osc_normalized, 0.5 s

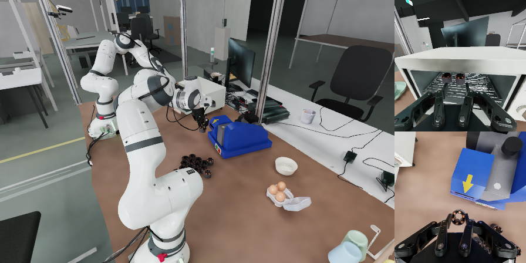R 478 10 150, 27 6 -96, 15 -99 -2, 43. L 675 525 123, 92 29 -25, 30 -95 0, 52. Camera -126 -927 853, 43 71 -55, 86 -52 0

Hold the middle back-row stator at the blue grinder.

[0.100, -0.016, -0.007, 0.008, -0.007, -0.147, 0.95, 0.075, 0.023, -0.017, 0.002, 0.002, -0.014, -0.18]
